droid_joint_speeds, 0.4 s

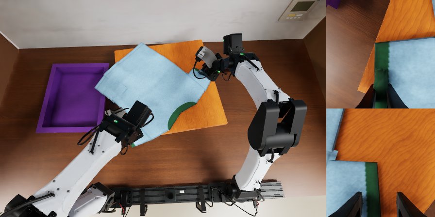R joints 2 120 96 -37 -23 -47, 510 -170 122, 44 40 -80, 78 -61 13, 36. L joints -32 79 57 -64 -16 -60, 223 162 119, 20 19 -96, 47 -88 -7, 11. Camera 66 28 794, 36 -2 -93, -4 -100 0

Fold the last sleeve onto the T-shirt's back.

[0.00, 0.03, -0.06, 0.09, 0.01, 0.01, 0.62, 0.00, 0.00, 0.00, 0.00, 0.00, 0.00, 1.00]
